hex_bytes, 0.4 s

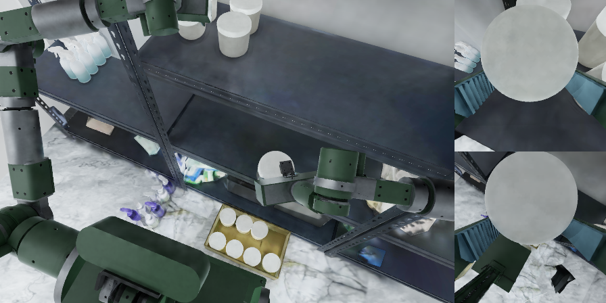R 133 630 268, -9 85 52, 99 0 16, 84. L -111 457 670, 5 73 68, 100 2 -9, 85. Camera 1578, 0 87 49, 100 0 0

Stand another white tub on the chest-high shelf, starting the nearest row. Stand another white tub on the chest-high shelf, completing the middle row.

8008008008008008007997F08038117FE7FE821000
